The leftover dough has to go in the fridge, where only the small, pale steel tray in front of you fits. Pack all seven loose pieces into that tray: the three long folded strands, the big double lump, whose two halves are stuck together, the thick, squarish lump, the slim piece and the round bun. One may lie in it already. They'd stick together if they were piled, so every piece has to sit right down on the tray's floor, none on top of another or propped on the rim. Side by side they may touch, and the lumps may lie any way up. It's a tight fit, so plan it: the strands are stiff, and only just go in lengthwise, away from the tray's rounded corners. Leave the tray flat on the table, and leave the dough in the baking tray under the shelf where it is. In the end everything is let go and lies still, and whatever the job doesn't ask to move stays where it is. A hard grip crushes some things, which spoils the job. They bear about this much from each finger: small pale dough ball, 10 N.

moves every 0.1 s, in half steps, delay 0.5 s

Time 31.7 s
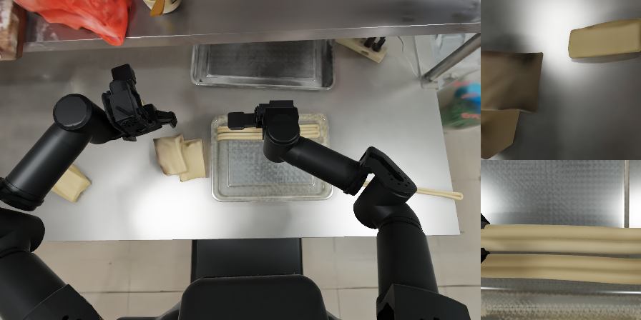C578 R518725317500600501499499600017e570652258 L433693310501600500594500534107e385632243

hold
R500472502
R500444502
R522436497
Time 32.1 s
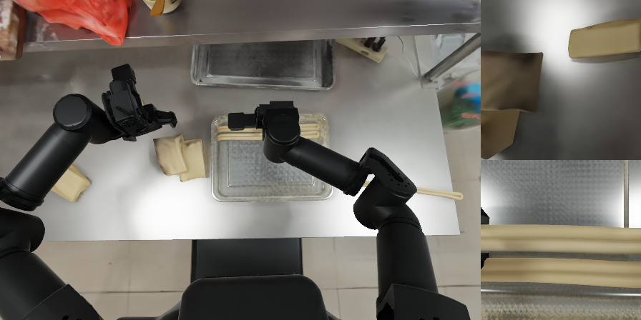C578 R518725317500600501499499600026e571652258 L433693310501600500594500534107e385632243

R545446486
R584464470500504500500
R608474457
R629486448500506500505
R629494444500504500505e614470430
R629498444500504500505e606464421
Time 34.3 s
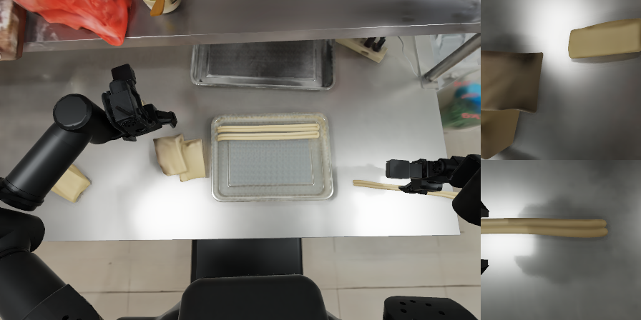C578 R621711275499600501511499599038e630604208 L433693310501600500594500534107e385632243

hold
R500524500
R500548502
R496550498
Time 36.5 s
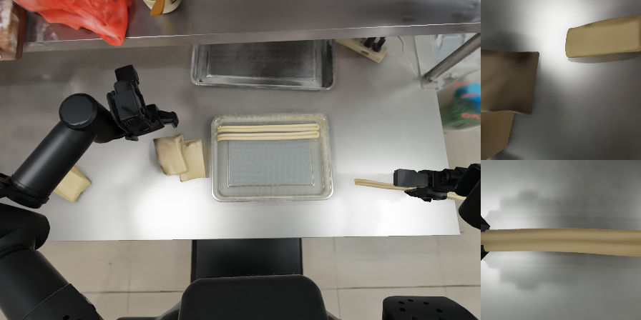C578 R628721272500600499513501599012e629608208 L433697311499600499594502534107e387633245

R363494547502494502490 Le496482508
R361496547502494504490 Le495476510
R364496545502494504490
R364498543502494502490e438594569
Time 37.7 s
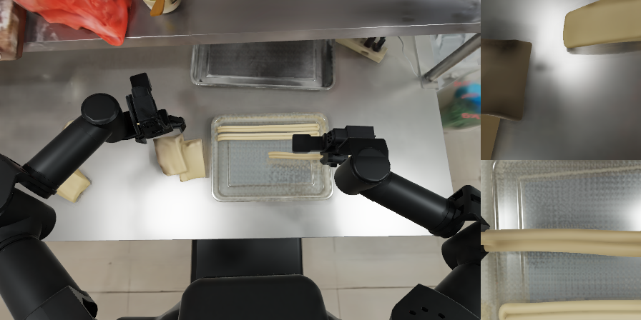C578 R556710296500600500504500600011e608643237 L434709311496600494594506533107e390631251

R437528525 Le498480508
R465538512 Le498478508
R490528501 L496498502
R496510498
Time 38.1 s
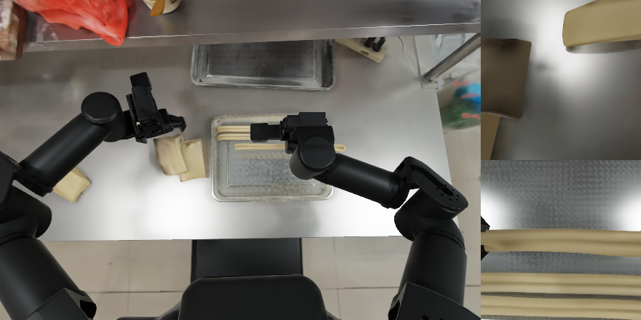C578 R530711304500600500500500600011e589648252 L434709312495600494594506533107e390629252

hold
hold
hold
hold
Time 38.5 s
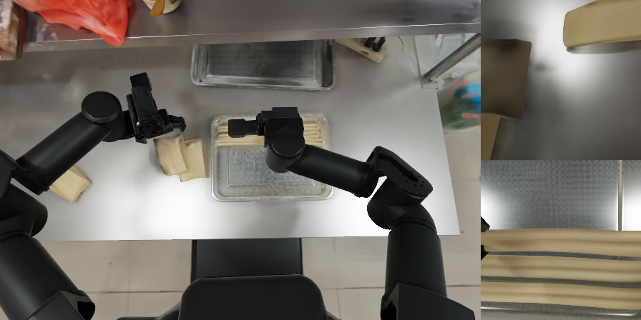C578 R518717309500600500498500600011e577649258 L434709312495600494594506533107e390627252

hold
hold
hold
R500518500500498500490
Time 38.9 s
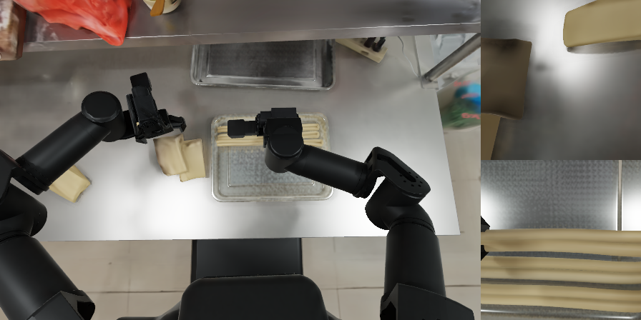C578 R518718309500600500498500600011e576650257 L434709311496600494594506533107e390626252

R500536500500496498490
R502538496
R500530496
R500516498500500500514
R500504500500500500513
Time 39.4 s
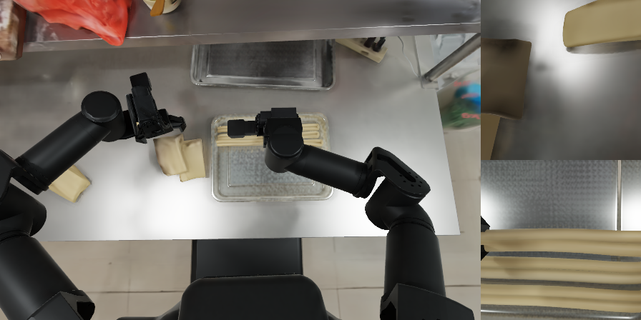C578 R518718309500600500498500600011e576650257 L434709312496600494594506533107e390626253

R500500502500500500510
hold
hold
hold
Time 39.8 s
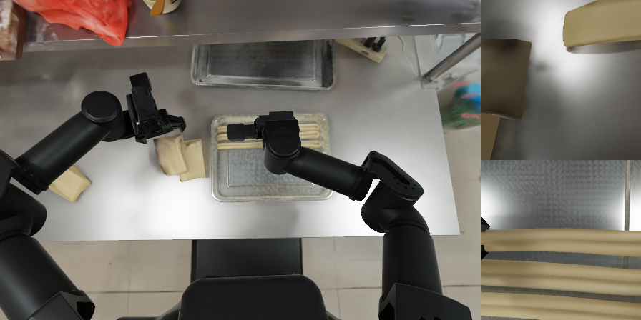C578 R518725309501600500497500600012e574652256 L434709312496600494594506533107e390626253

R500480496 L498528498
R501462490 L496556496
R502474470 L497580490
R505494448 L497586488
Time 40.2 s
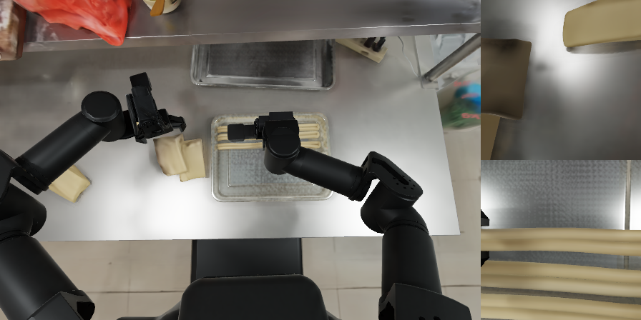C578 R518725309501600500497500600022e574652256 L434709312496600494594506533107e390626253

R502520460 L499568488
R501534486 L499550490
R501524512 L500524496500500500460
R501510526 L500510494500500500460
R502500536 L502498496500500500460
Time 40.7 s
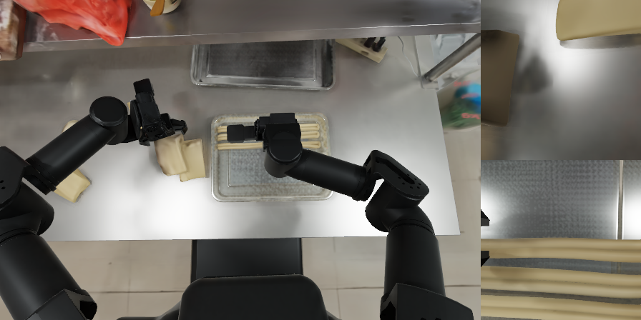C578 R518720305500600501497499600022e576651256 L433720312496600496594505534107e392629253

R502498536 L500496496498500502460
R501498522 L500496496498500502460
R499498510 L502498498500502500460
hold
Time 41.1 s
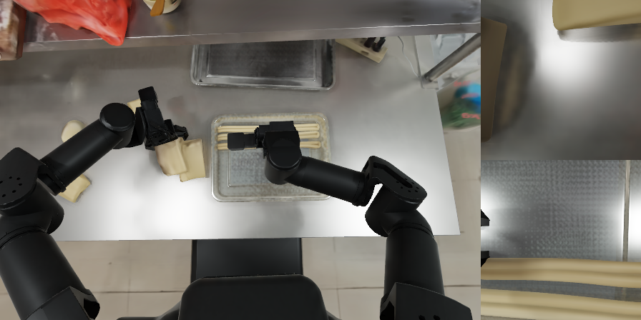C578 R518724302501600500496500600022e577654254 L433728311496600495594506534098e394633254

hold
hold
R500474502 L502486496510502503490
R500448502 L502472496522502505490
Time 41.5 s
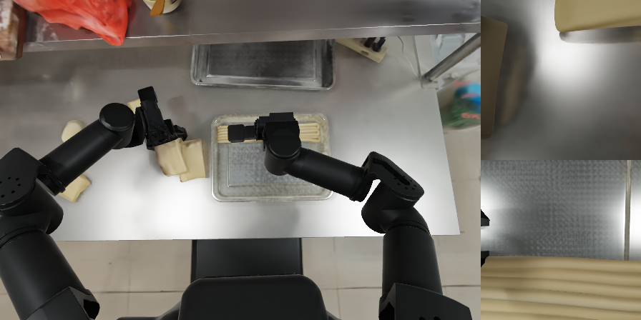C578 R518725308501600500497500600022e575653256 L433727311496600495594506534091e394633254

R520436499502500504505 L503450490538500510490
R538436494502500506505 L505434484551500513490
R573442484499502512515 L512428471558502511490
R595444475499502518513 L514428461559502513490
R618454470499504520521 L515436449559502513490
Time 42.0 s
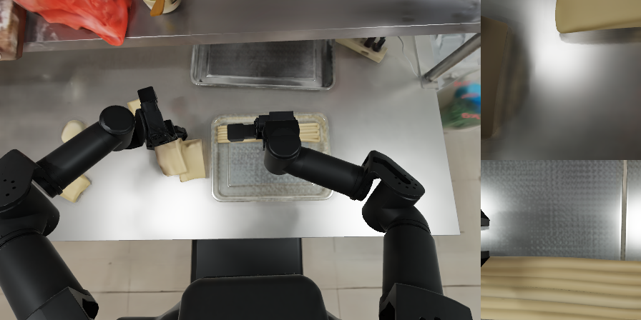C578 R518723308501600499497501600022e575652256 L433726311495600498594506534091e393632253

R618460468501502522515 L517442439558502511490
R622464466501502522522 L518454429558502511490
R624466466499504520515e599438397 L518462425557502513490
R626468466499504520522 L516472421555500513460e512562453
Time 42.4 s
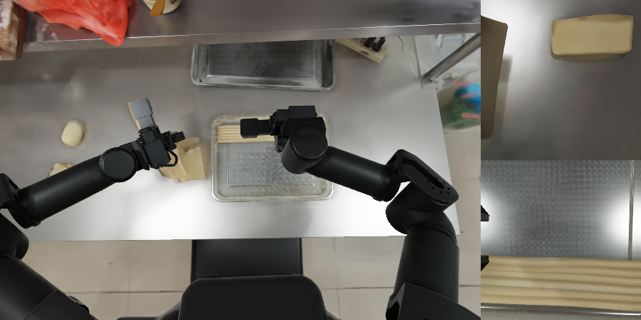C578 R527708306493600500497500600034e589646252 L433712309484591539594501535091e380629238

R630466469501504518515 L516480421554500511460e519574435
R632468467499504518522 L511486434542500508460
R632470467497504518516 L507486448530498508490
R626474468497504516520 L501454472516498505490
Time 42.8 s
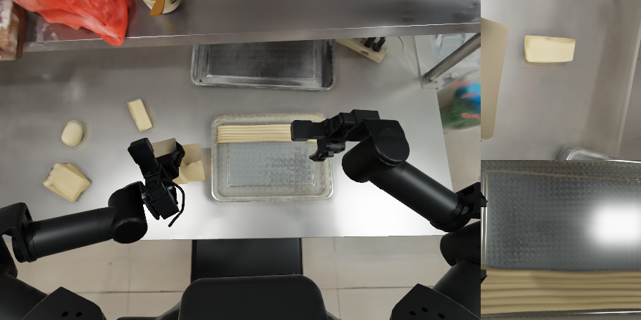C578 R551700300477597499497500600059e612639234 L435698299476561576594495534089e377634226

R618478470499504514513 L497424490
R591486477497504510513 L520408509504516496490
R569494479496504506508 L543418512502534496490
R533498486 L565444513502550498490
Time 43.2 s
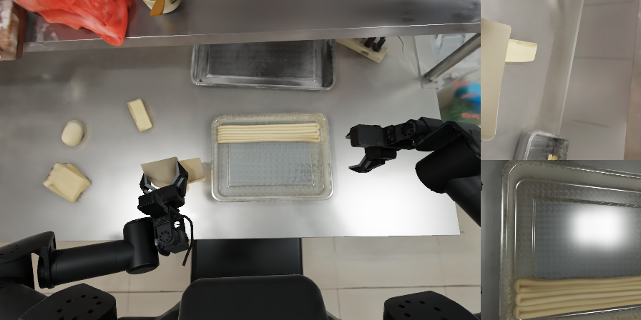C578 R574692293460592500498499600084e626620217 L438691285473527592595492530088e379644215

R516504493 L579458518502562496490e472440495
R502504494 L581476518500566498490e478444497
R500504496 L579480518502566498490
R500504496 L581484518504566498490
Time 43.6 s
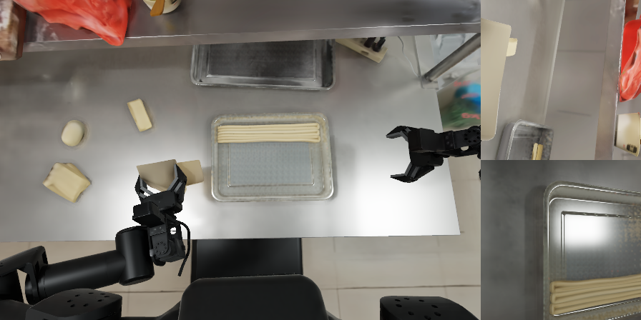C578 R593687289451587501500499600102e629605210 L440680283477524594596493526088e377642208

R500502496 L581482524506566498490
R500502496 L581484526504566498490
L579480528504566498490
L581480526506566498490
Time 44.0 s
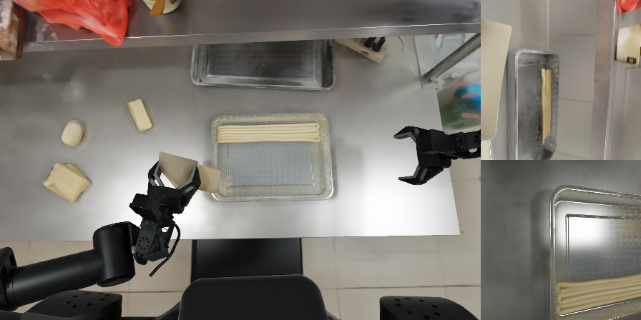C578 R597686288450586501501499600106e629604210 L458674286526526593597491476088e371629208

L581482528506564498490
L575494528504560496490
L569502530506554496490
L547522524504534498490
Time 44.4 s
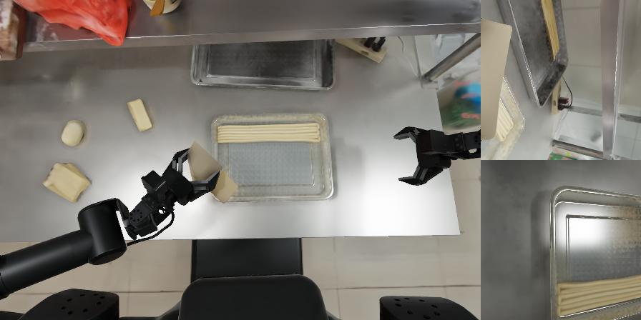C578 R597687288450586501501500600106e629604210 L476675287569528567572489431087e371627212

L527532517504516496490e537550522
L512520507502508496490e522530505
L508498504
L504484506
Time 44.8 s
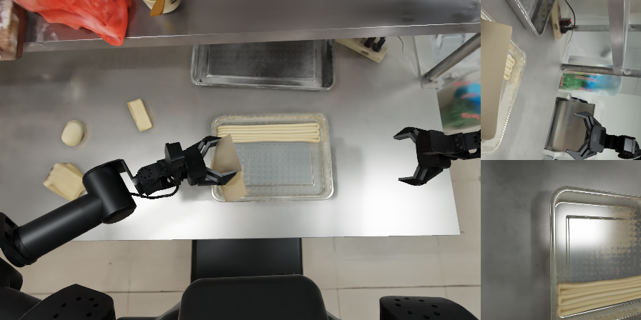C578 R597687288450586500501500600106e629603210 L490676289591527532536489408087e375635221

L506484504
L504486504
L504486504
L504490502
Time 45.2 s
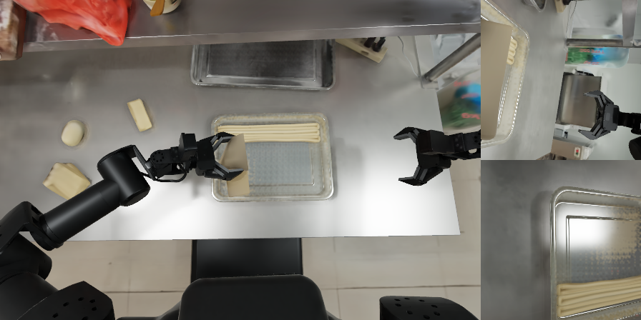C578 R597687288450586500501500600106e629603210 L496683292595527516520490402087e383644227

L502494502
L502496500
hold
hold
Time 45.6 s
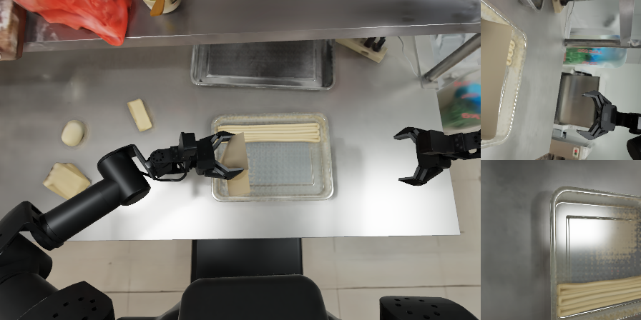C578 R597687288450586500501500600106e629603210 L497682292595527516520491402087e383644227

hold
L486506499498500502490
L470514496496502502490
L466532498
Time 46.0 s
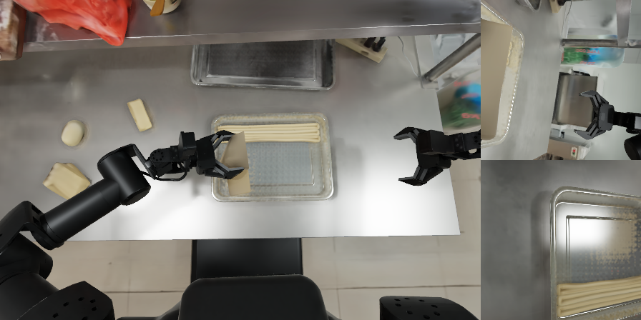C578 R597687288450586500501500600106e629603210 L497682292595526516519491402087e383644227

L472546499496500504490
L486546495
L496538494
L510526497496500508490
L520520497495500518490
L542516500496502534490
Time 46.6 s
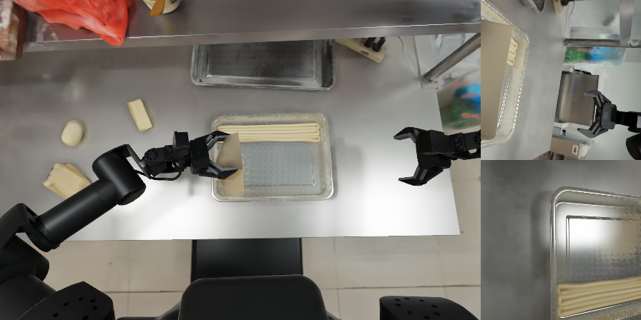C578 R597687288450586500501500600106e629603210 L492684292595526515518490402087e382644226

L558520501494502546490
L568528503495502556490
L574538504495502560490
L574550504495502560490e627528605
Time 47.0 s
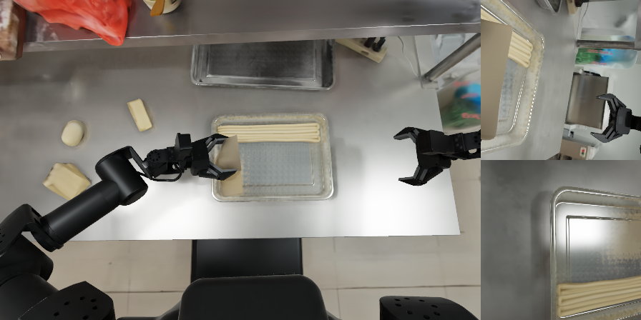C578 R597687288450586500501500600106e629603210 L492691293594531515520488403087e384645228

L570560504495502562490e655524598
L564574505495500562490
L558584505495500562490
L540588502495500556490
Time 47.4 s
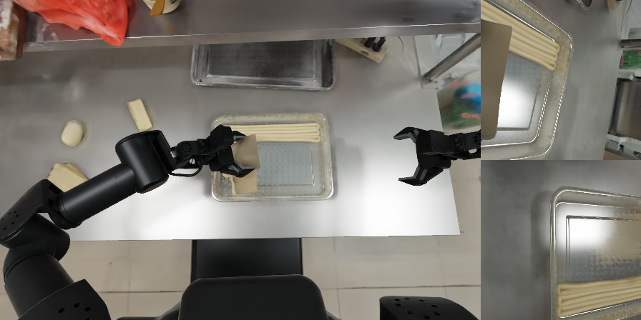C578 R597687288450586500501500600106e629603210 L503694294581556514523491403087e390646239

L526584501495500552490
L508564502498500540490e603462521
L500546502499500528490e557442529
L488528509501500516522
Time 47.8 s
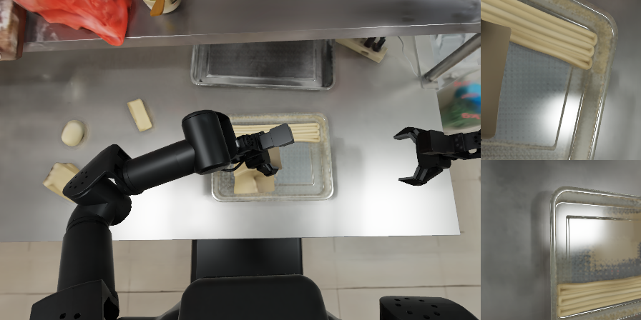C578 R597687288450586500501500600106e629603210 L519707296545589511525499403087e424649260

L483516513501500512522
L484510509502498508519
L484512503500498508506
L486512501500498508500
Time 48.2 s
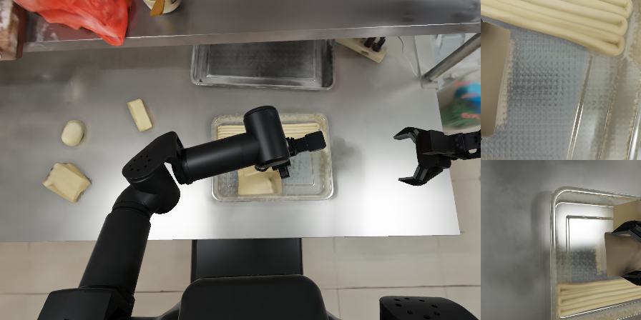C578 R597687288450586500501500600106e629603210 L527720295518598508524503403086e450645266

L486510501500498508500
L490508501500498506500
L494506502
L496504500
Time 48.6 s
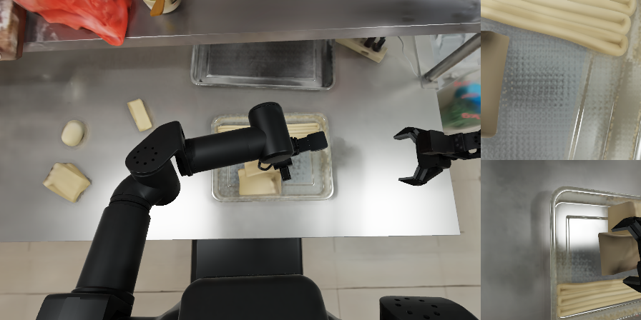C578 R597687288450586500501500600106e629603210 L527722296516598508524504403107e453639269

L498504498
hold
hold
hold
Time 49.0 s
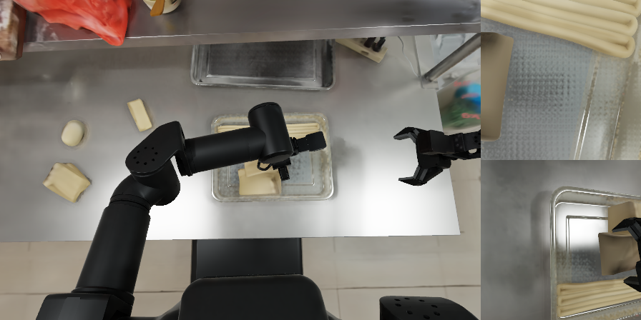C578 R597687288450586500501500600106e629603210 L525723296514599509524505403107e453639269

hold
L500470500500500500500
L500442500
L487418511502492496500
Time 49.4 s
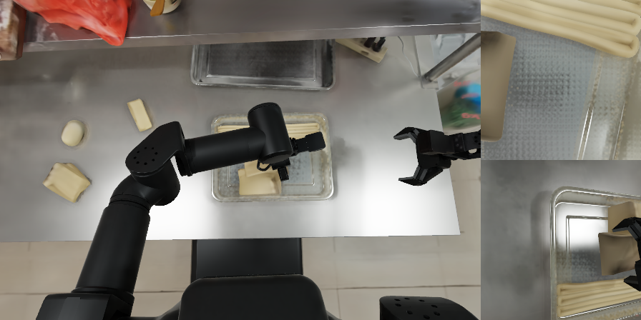C578 R597687288450586500501500600106e629603210 L525723296514599509524505403107e453639269

L465412518502482494500e453486512
L425432526503462490495e416516496
L392450541506450490495
L368476537505440488492
L364488537505438486495e354516459
L364498535507440488493e360502453
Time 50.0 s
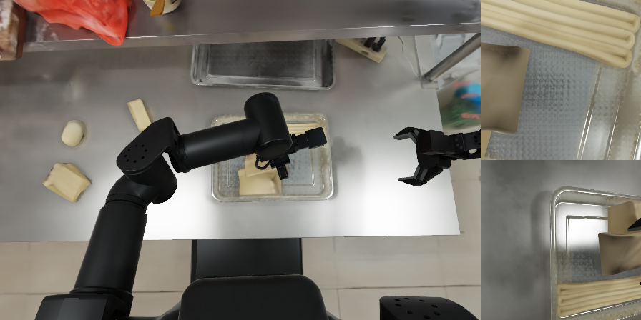C578 R597687288450586500501500600106e629603210 L523714296513599509526506404107e450637270

L364498537510444495495
L366502533508444494492
L368500535510442493495
L366500535510440495493
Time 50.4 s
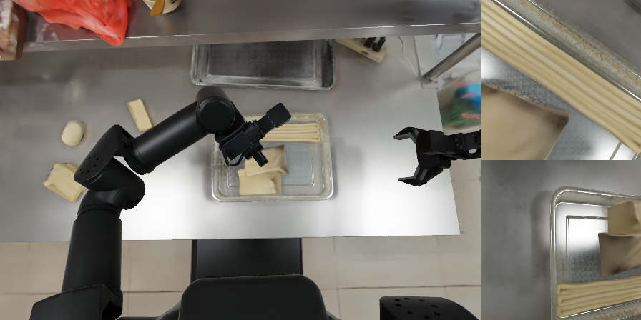C578 R597687288450586500501500600106e629603210 L499703304515597518562505422100e427642265

L366500533510442497495
L366500535512442497492
L366500535512442499495
L366504535512442501493
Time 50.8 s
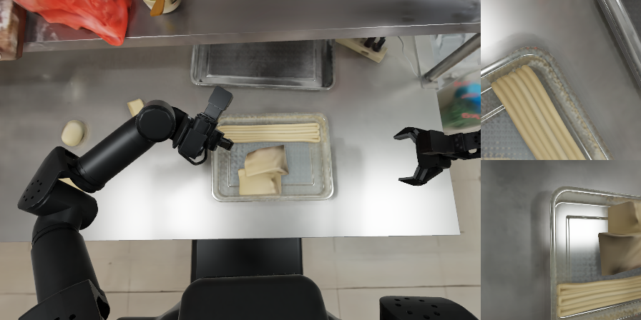C578 R597687288450586500501500600106e629603210 L471703312509595530589506455092e403643254

L368508537512442503495e482508465
L378524540510450503494e497516478
L390536540508456502500
L428542534504472500500
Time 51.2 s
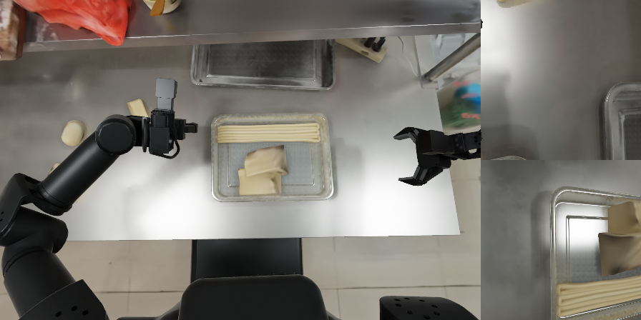C578 R597687288450586500501500600106e629603210 L446704319498592539600505492085e390642242

L465544528502488500500
L489526515
L500504506
L504496506
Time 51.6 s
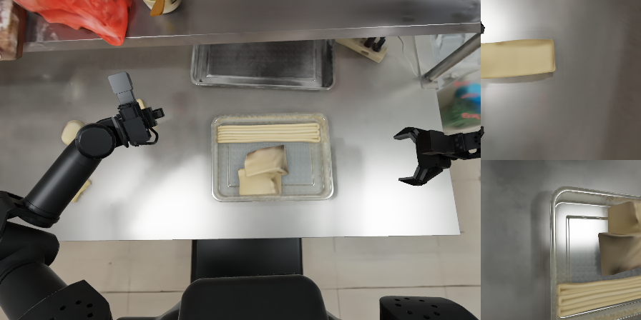C578 R597687288450586500501500600106e629603210 L419706327480588542594505533077e385643235

L504496506
L504496504
L504496504
L504496504
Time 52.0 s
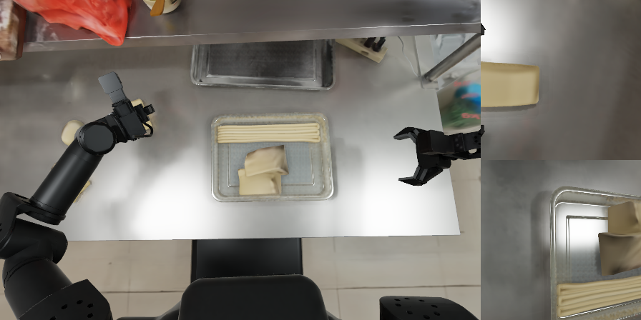C578 R597687288450586500501500600106e629603210 L408714332474588540589506545076e388645236

L502496502
L502498500
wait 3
L496518508
L491536516
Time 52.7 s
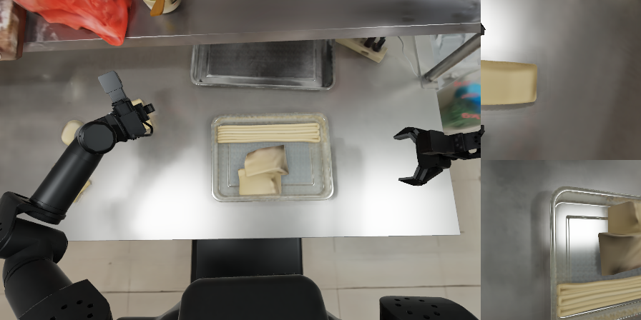C578 R597687288450586500501500600106e629603210 L408713333474587541589505545076e388645236

L489548517
L487548517
L489538513
L492528510
L496512506498500500460
L498504502498500500460
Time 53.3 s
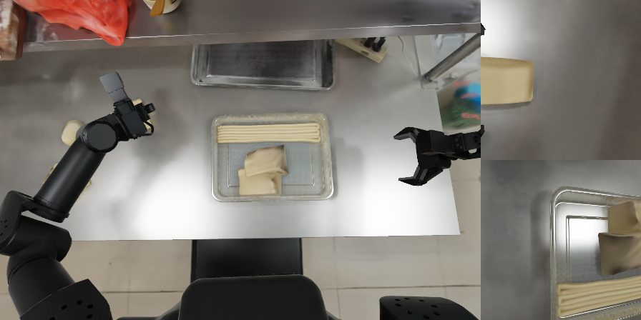C578 R597687288450586500501500600106e629603210 L407718335474587542589505545076e390646238

L500498500500500500460
L502498498500500500460
L502500498500500500460
L498500498500500500460
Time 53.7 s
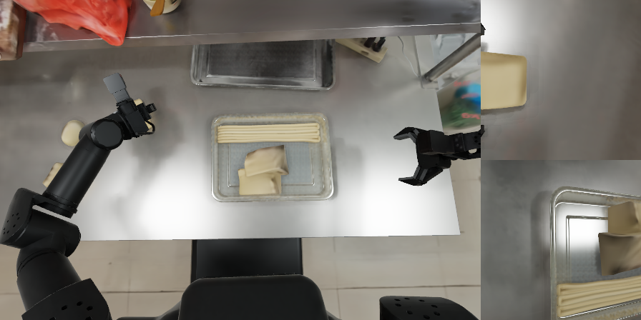C578 R597687288450586500501500600106e629603210 L406725338474587541589505545070e393648240

L498500498498500500460
hold
hold
hold
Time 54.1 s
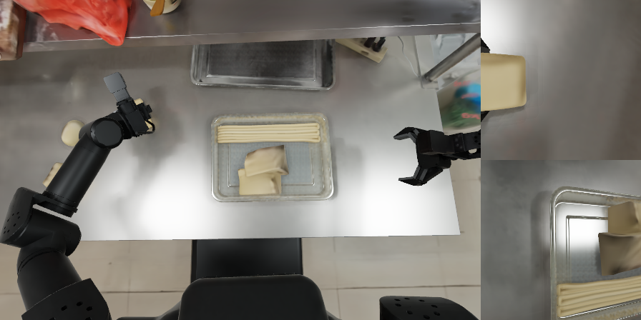C578 R597687288450586500501500600106e629603210 L406724338475587541589505545043e393648241

hold
L500480500
L500458500
L508420500502504500490
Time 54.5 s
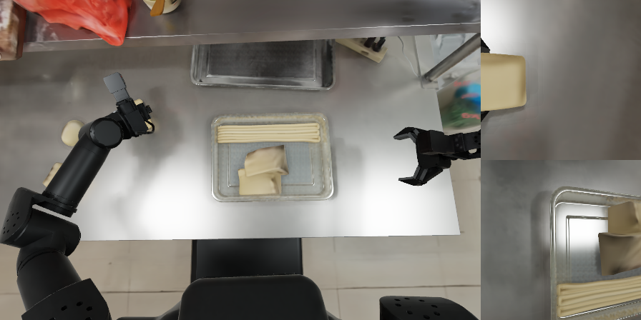C578 R597687288450586500501500600106e629603210 L406724338475588541589505545043e393648241

L518398497502508500490
L549390488504522498490
L571394478504534498490
L598420465502544500490
L610444458502550500490
L623474450500554500490e506508500
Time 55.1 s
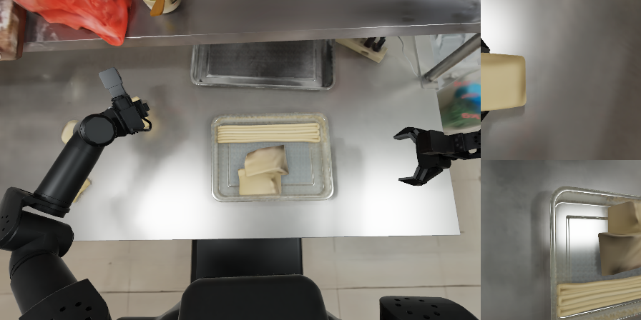C578 R597687288450586500501500600106e629603210 L407714336475588540590506544043e390645240

L625488448500556500490e514516507
L631498447500556498490
L627500446500556500490
L629498446500556500490
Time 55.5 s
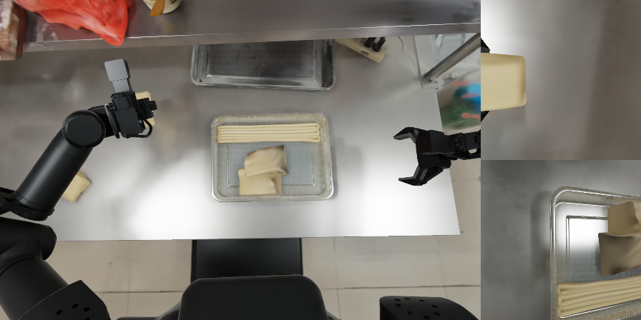C578 R597687288450586500501500600106e629603210 L423696331487588546598505519043e386640238

L629496446500556500490
L629498446500556500490
L629498446502556498490
L627498446502556498490
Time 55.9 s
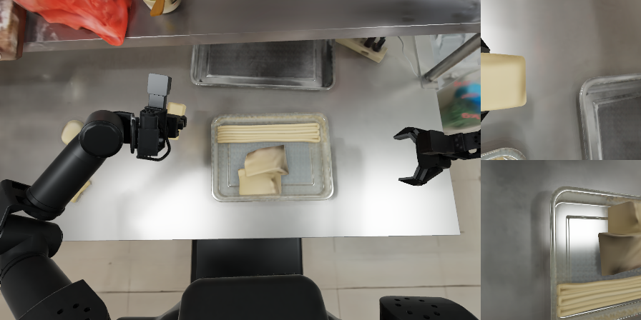C578 R597687288450586500501500600106e629603210 L448694320505588547598505479043e388642240

L627498444500556500490
L627496446500556500490
L625496446500554500490
L623498446500554502490e573468560
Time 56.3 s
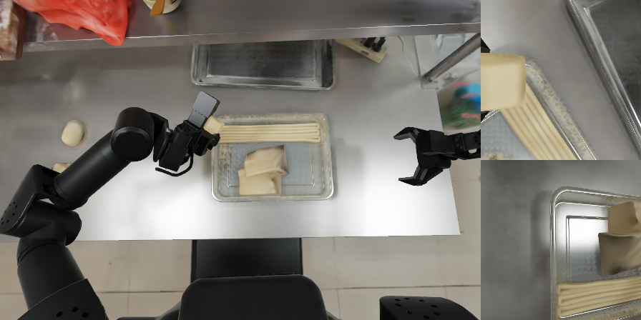C578 R597687288450586500501500600106e629603210 L474694309523588541582505443043e397644248

L625498444500556502490e575452562
L621502450504556502490
L621506448502556500490
L613526448500552502490
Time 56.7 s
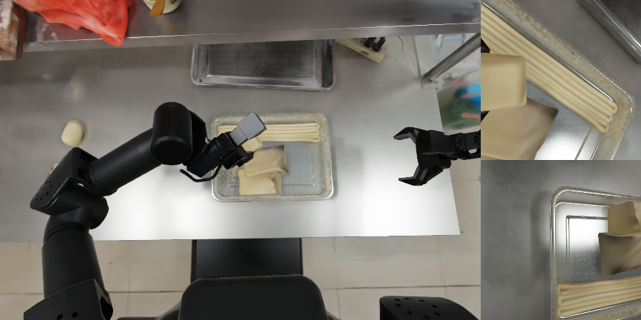C578 R597687288450586500501500600106e629603210 L498694299537588530556505417043e408646256

L607542451502550504490
L580570460502538504490
L553588475502526502490
L521584487500514504490
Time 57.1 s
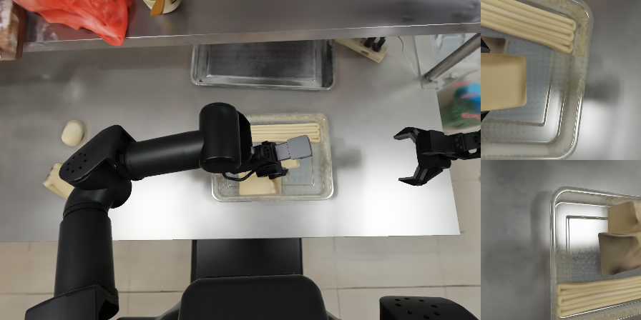C578 R597687288450586500501500600106e629603210 L527693287547588511514505401043e427638268

L505570490498506502490
L498538494e503526488
L496516494e500518492
L500502496
